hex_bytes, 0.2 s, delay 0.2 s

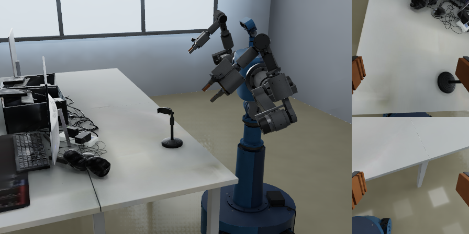R 96 438 2473, -71 70 -5, -3 3 100, 68. L 138 444 1496, -70 71 -1, -39 -37 85, 68. Base. Head 0 32. Camera 818, 0 34 94, 100 0 0

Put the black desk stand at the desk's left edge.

80080080080080080000080080080080080080002A87A81C7DB800800
